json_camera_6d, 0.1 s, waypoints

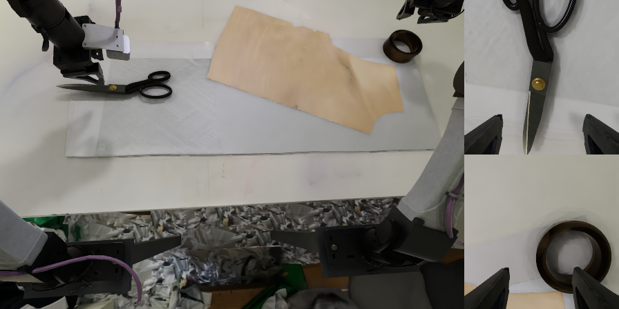R 455 -350 591, 6 -4 100, 97 24 -4, 47. L -297 -192 515, 1 24 97, 16 96 -24, 58. Camera 555, 2 -30 -96
{"right": {"position": [0.455, -0.350, 0.591], "rotation": [0.237, -0.970, -0.050, 0.970, 0.239, -0.045], "gripper": 0.047}, "left": {"position": [-0.297, -0.192, 0.515], "rotation": [0.987, -0.158, 0.031, 0.161, 0.957, -0.242], "gripper": 0.058}}

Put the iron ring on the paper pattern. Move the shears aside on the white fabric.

{"right": {"position": [0.455, -0.350, 0.594], "rotation": [0.230, -0.972, -0.052, 0.972, 0.232, -0.041], "gripper": 0.046}, "left": {"position": [-0.292, -0.191, 0.524], "rotation": [0.998, -0.051, 0.028, 0.057, 0.955, -0.290], "gripper": 0.052}}
